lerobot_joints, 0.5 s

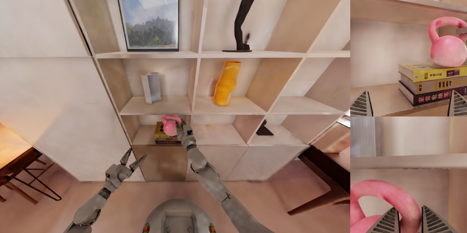R joints -59 -11 -29 -105 5 -2 -17, 627 -3 254, 97 24 0, 24 -97 0, 35. L joints 79 39 14 -74 -40 -50 -21, 457 286 117, 93 -38 0, -38 -93 1, 119. Base. Camera 52 25 717, 81 1 -59, 0 -100 0
{"right_j1.pos": -58.9, "right_j2.pos": -11.2, "right_j3.pos": -29.2, "right_j4.pos": -105.3, "right_j5.pos": 5.4, "right_j6.pos": -2.0, "right_j7.pos": -16.8, "right_grip.pos": 29, "left_j1.pos": 78.8, "left_j2.pos": 38.7, "left_j3.pos": 14.3, "left_j4.pos": -74.0, "left_j5.pos": -40.2, "left_j6.pos": -49.9, "left_j7.pos": -21.3, "left_grip.pos": 99, "forward.pos": 0.0, "left.pos": 0.0, "turn_left.pos": 0.0}

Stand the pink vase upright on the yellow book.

{"right_j1.pos": -54.3, "right_j2.pos": -9.0, "right_j3.pos": -29.3, "right_j4.pos": -100.2, "right_j5.pos": 5.8, "right_j6.pos": -2.0, "right_j7.pos": -16.2, "right_grip.pos": 0, "left_j1.pos": 78.8, "left_j2.pos": 38.7, "left_j3.pos": 14.1, "left_j4.pos": -74.0, "left_j5.pos": -40.2, "left_j6.pos": -49.9, "left_j7.pos": -21.3, "left_grip.pos": 100, "forward.pos": -0.1, "left.pos": 0.1, "turn_left.pos": 0.0}
